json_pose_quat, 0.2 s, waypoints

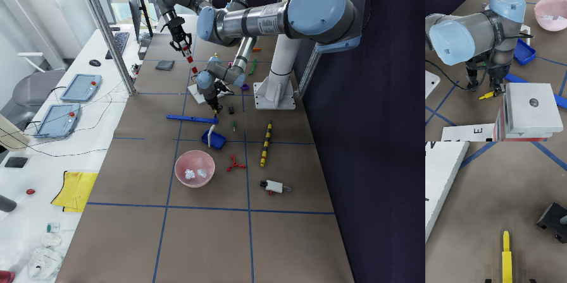R 387 168 30, -19 -22 -96, -74 68 0, 42. L 560 2 320, -41 47 -78, 86 50 -15, 34. Camera 360 1117 1016, 3 -58 -82, -100 -4 -2
{"right": {"position": [0.387, 0.168, 0.030], "rotation": [0.133, 0.398, -0.905, 0.061], "gripper": 0.042}, "left": {"position": [0.560, 0.002, 0.320], "rotation": [0.313, -0.491, -0.807, -0.100], "gripper": 0.034}}

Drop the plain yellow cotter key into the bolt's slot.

{"right": {"position": [0.386, 0.165, 0.023], "rotation": [0.135, 0.397, -0.906, 0.063], "gripper": 0.043}, "left": {"gripper": 0.035}}
